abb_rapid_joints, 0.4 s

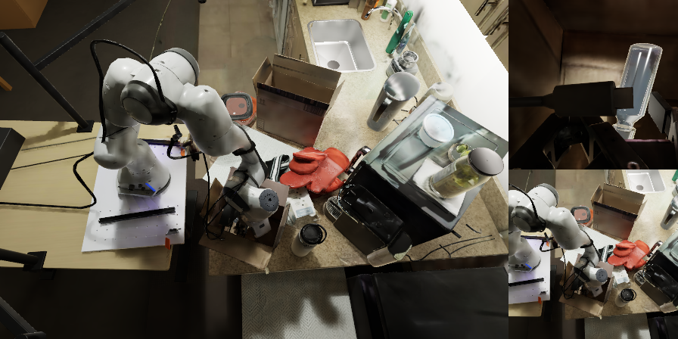R joints -6 28 -22 -134 12 141 -18, 348 -221 49, -34 10 -94, 32 95 -1, 53. Camera 390 -531 1128, 4 45 -89, 100 -9 0
MoveAbsJ [-6.0,28.3,-21.9,-133.9,11.8,140.8,-18.2], vmax, fine, tool0;
g_MoveTo 53.2;

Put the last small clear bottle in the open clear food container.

MoveAbsJ [-8.3,30.7,-19.4,-133.7,15.0,144.2,-21.4], vmax, fine, tool0;
g_MoveTo 53.3;
